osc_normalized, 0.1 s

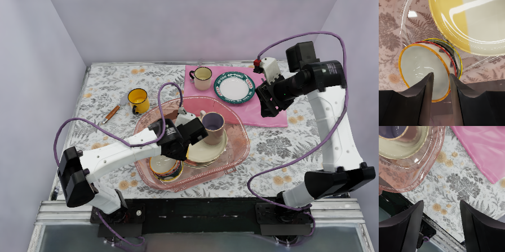R 271 -218 302, 36 38 -85, 70 -71 -3, 50. L 179 88 161, 48 3 -88, -22 -96 -16, 23. Camera -186 20 958, 51 2 -86, 0 -100 -2

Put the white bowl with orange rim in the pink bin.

[0.000, 0.000, 0.000, 0.000, 0.000, 0.000, -0.10, 0.058, 0.044, 0.015, -0.007, 0.000, 0.014, 0.26]
